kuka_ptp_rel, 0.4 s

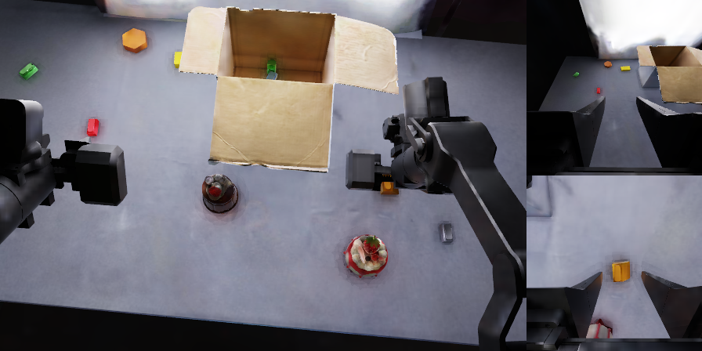R joints 7 119 91 -49 1 5, 439 -200 40, 21 1 -98, 3 -100 -1, 59. L joints 0 71 74 -44 -1 0, 355 252 276, 75 1 -66, 1 -100 -1, 46. Camera 148 -1 747, 37 3 -93, 9 -100 0

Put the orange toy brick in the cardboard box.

R: PTP_REL {A1 -0.08, A2 0.74, A3 -0.64, A4 1.44, A5 -0.10, A6 -0.56}
R: GRIP(59.8)
L: GRIP(46.2)
